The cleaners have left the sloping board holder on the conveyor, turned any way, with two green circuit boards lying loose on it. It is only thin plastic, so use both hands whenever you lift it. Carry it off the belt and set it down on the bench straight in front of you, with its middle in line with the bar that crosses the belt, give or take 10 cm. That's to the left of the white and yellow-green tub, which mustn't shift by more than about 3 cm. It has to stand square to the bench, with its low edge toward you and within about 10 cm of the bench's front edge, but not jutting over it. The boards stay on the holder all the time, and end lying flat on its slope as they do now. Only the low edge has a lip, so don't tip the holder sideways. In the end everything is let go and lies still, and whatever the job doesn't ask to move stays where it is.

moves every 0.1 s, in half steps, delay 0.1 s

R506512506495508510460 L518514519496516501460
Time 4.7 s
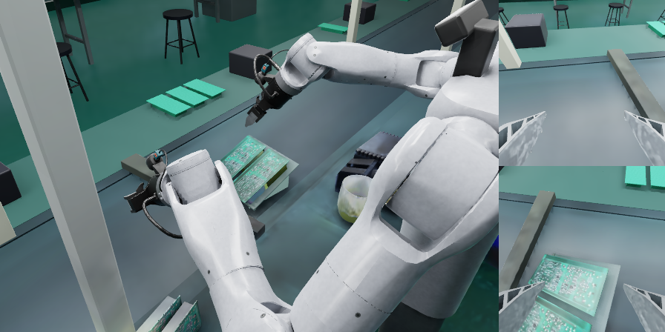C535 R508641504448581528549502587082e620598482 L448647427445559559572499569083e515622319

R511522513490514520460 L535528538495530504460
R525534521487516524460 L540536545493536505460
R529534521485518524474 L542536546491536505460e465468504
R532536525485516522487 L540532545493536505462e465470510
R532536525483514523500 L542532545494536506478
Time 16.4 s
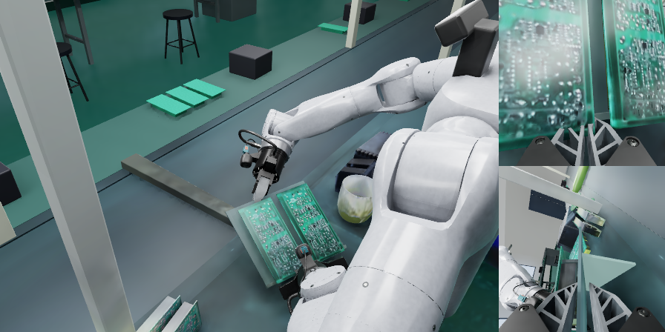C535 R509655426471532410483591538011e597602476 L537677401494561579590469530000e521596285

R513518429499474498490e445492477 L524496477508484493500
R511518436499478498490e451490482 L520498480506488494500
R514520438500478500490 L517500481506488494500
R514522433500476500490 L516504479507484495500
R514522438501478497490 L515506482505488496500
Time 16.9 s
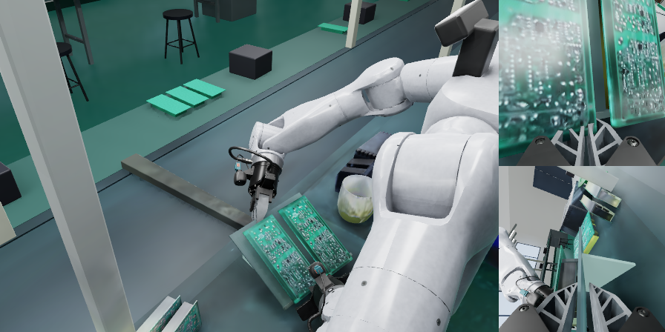C535 R510659411489532406476591534011e586601471 L544680392489560579583462540000e523595283

R512520445499480498490 L510504488505490496500
R512518451497482499490 L504502492506490498500
R515518452499484498490 L506504492505490496500
R512514464499490496490e475498479 L499500498504492499500
R511514471497492497490e476498481 L496500501504494501500
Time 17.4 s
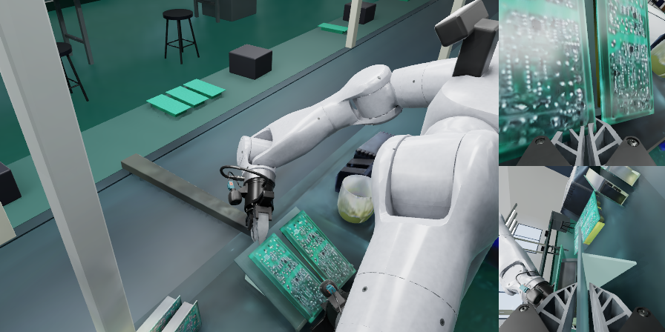C535 R512663401501533406472591531011e577602464 L548684387487560579578457546000e526596282

R511518477499490498490 L495500504504494501500
R511518477499492498490 L494500502
R513518478499492498490 L494498502
R514518480501494497490 L493498505504496501500
R513522483 L493502505
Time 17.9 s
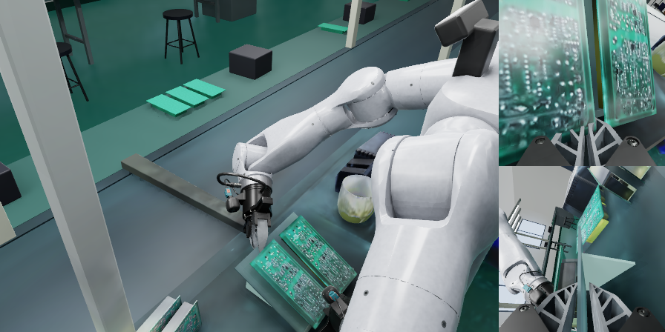C535 R512664398505532405470591529011e573602460 L549685386485559579576456548000e527597282

R514526485 L491504505
R512524487 L489502506
R513520489 L489498506
R513516489 L487496505
R513514489e493500492 L485494505
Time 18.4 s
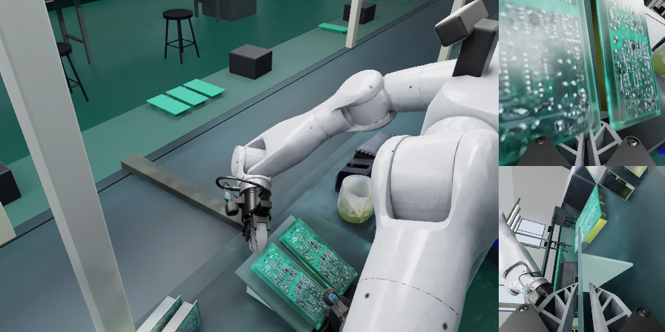C535 R511666397506532405470591529011e572603458 L549686386485558580575455548000e528598282

R512514492 L483494506
R514514491501494497490 L483494506
R514512491 L483494506
R514512491 L483494506
R514512491 L483494506
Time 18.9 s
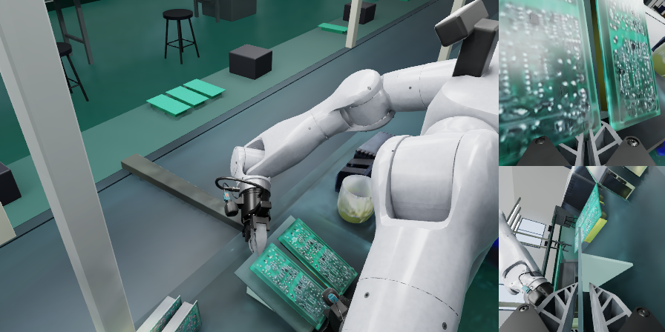C535 R511666397506532405470591529011e571602457 L549686386485559580575454548000e528598282

R514512491 L483494506
R514512491 L483494506
R514512491 L483494506
R514512491 L483494506
R512516492 L484494504
R509520495 L487494500
R509524495 L492494494
R509524495 L496492489
R511518494502498499514 L501494480
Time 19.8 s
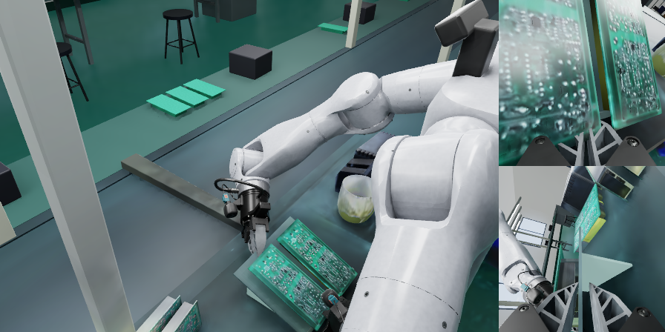C535 R511668397507531405470591528011e570603455 L549686385485559580575455548000e527597282

R509512495502498499514 L504494471
R506504511502498499511 L510496462498502501500
R501498527 L516500456498506501500
R495496544 L514498455498510501500
R493492551 L510498452497512499500
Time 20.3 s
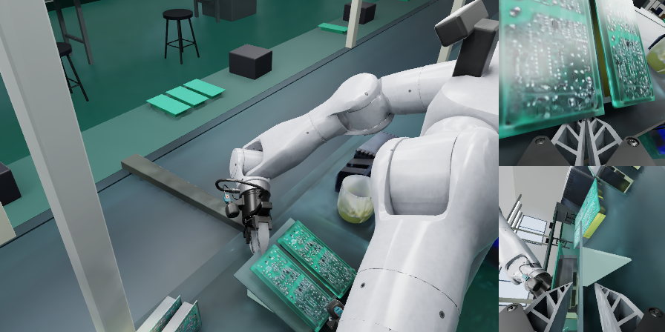C535 R512668400509531405471592527022e570603455 L550685378485557581577455546000e525592281

R492488550503508501500 L501488455497512499500
R491484541503510501500 L498484460497510499500
R495482538500510500500 L498482471498508501500
R493468534502516499500 L497476474498506501500
R495454534502524499500 L494464472497508499500
